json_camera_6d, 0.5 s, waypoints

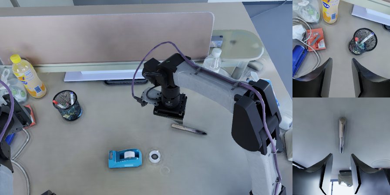R 122 71 775, 9 59 81, 26 -79 55, 34. L -375 42 642, -19 -50 84, 95 -31 3, 36. Camera 762, 0 -57 -82
{"right": {"position": [0.122, 0.071, 0.775], "rotation": [-0.961, -0.165, 0.223, 0.263, -0.793, 0.549], "gripper": 0.034}, "left": {"position": [-0.375, 0.042, 0.642], "rotation": [-0.245, -0.808, -0.536, 0.951, -0.307, 0.026], "gripper": 0.036}}

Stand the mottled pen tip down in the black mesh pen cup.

{"right": {"position": [0.129, 0.103, 0.818], "rotation": [-0.957, -0.178, 0.230, 0.278, -0.789, 0.548], "gripper": 0.030}, "left": {"position": [-0.375, 0.042, 0.642], "rotation": [-0.246, -0.808, -0.536, 0.952, -0.306, 0.025], "gripper": 0.036}}
